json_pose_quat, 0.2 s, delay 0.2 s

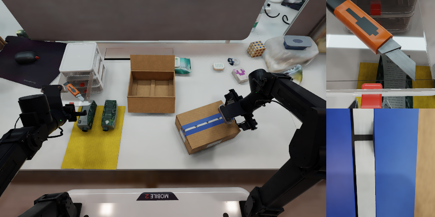R 341 -288 47, 5 28 -96, 93 34 14, 87. L 337 334 131, 76 4 -65, 5 -100 0, 15. Camera 0 -4 704, 50 -1 -86, -1 -100 1
{"right": {"position": [0.341, -0.288, 0.047], "rotation": [0.061, -0.559, -0.816, -0.130], "gripper": 0.087}, "left": {"position": [0.337, 0.334, 0.131], "rotation": [0.011, -0.908, -0.024, -0.417], "gripper": 0.015}}

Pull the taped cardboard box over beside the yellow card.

{"right": {"position": [0.319, -0.236, 0.048], "rotation": [0.075, -0.566, -0.809, -0.140], "gripper": 0.088}, "left": {"rotation": [0.010, -0.909, -0.024, -0.416], "gripper": 0.006}}
